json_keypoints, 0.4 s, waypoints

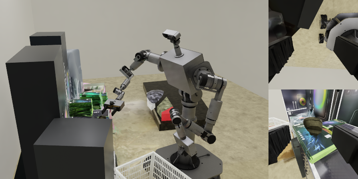R 620 -228 59, 73 66 -15, 67 -74 1, 72. L 371 448 -1, -40 1 -92, -3 -100 1, 72. Base. Camera 1238 1412 883, -43 -83 -34, -89 46 0
{"right": {"points": [532.0, -307.8, 76.9, 588.8, -194.1, 58.2, 650.7, -262.1, 58.8]}, "left": {"points": [418.2, 447.5, 109.7, 369.4, 402.1, -0.2, 372.2, 494.0, -0.9]}, "base": [0.0, 0.0, 0.000]}

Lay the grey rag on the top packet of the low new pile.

{"right": {"points": [518.0, -319.2, 74.9, 575.4, -205.3, 58.7, 637.0, -273.6, 58.4]}, "left": {"points": [418.8, 447.1, 109.8, 369.9, 402.0, -0.1, 372.9, 493.8, -0.7]}, "base": [0.0, 0.0, -0.002]}
